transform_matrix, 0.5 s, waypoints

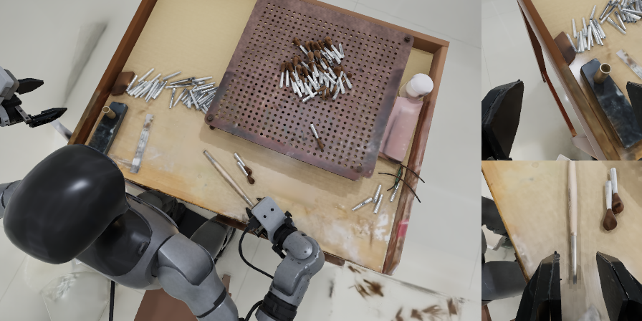R 157 -204 32, 29 73 -62, 93 -37 0, 28. L 162 285 139, 77 -29 -57, -34 -94 1, 80. Camera 87 -193 749, 21 9 -97, 44 -90 1
right matrix: 0.228 0.931 0.286 0.157 0.581 -0.365 0.727 -0.204 0.781 0.001 -0.624 0.032; gripper: 0.028
left matrix: 0.542 -0.342 0.768 0.162 -0.186 -0.940 -0.286 0.285 0.820 0.012 -0.573 0.139; gripper: 0.080

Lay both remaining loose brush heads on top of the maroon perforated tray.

right matrix: 0.240 0.928 0.285 0.155 0.562 -0.372 0.739 -0.206 0.792 -0.018 -0.611 0.038
left matrix: 0.541 -0.341 0.768 0.162 -0.187 -0.940 -0.286 0.285 0.820 0.012 -0.572 0.139
